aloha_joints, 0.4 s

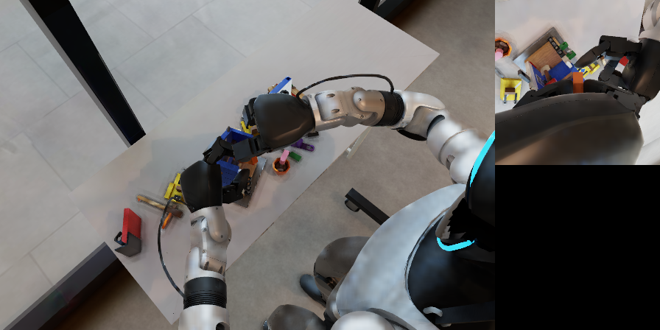R joints -46 -45 37 -18 -40 -9 14, 301 3 217, 26 34 -90, 15 91 39, 10, tips -19 81 126, -19 96 121, -51 43 53. L joints -50 53 -70 4 -29 -17 26, 310 20 187, -12 -92 -38, 77 -33 54, 25, tips 20 64 126, 15 90 124, 47 33 51. Camera 134 191 719, 28 -30 -91, -73 -68 0
[-0.877, 0.929, -1.217, 0.070, -0.502, -0.298, 0.460, 0.26, 0.020, 0.064, 0.126, 0.015, 0.090, 0.124, 0.047, 0.033, 0.051, -0.795, -0.781, 0.638, -0.308, -0.689, -0.152, 0.249, 0.10, -0.019, 0.081, 0.126, -0.019, 0.096, 0.121, -0.051, 0.043, 0.053]

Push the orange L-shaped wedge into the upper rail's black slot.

[-0.829, 1.170, -1.184, -0.033, -0.606, -0.335, 0.394, 0.32, 0.020, 0.064, 0.126, 0.015, 0.090, 0.123, 0.047, 0.033, 0.051, -0.802, -0.790, 0.625, -0.291, -0.669, -0.149, 0.261, 0.00, -0.019, 0.080, 0.126, -0.019, 0.097, 0.121, -0.051, 0.043, 0.053]
